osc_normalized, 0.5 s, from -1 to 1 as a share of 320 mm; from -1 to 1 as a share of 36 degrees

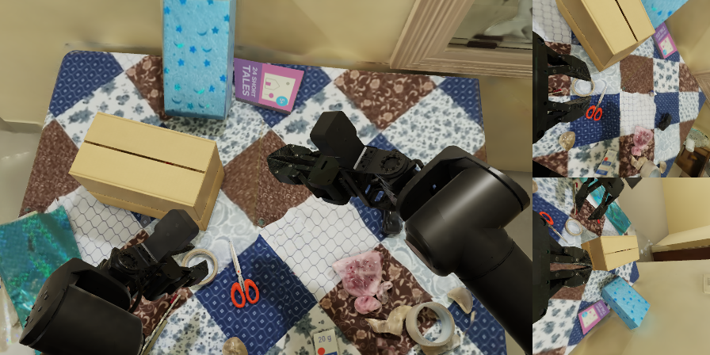R 468 2 309, 34 71 -62, 90 -44 0, 0. L 314 137 174, 34 -31 -89, -70 -72 -2, 34. Camera 175 -10 1011, 35 3 -94, 9 -100 0

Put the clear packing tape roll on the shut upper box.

[0.001, -0.005, 0.001, 0.000, 0.000, 0.000, 1.00, -0.036, -0.018, -0.262, 0.012, 0.025, -0.051, 0.28]
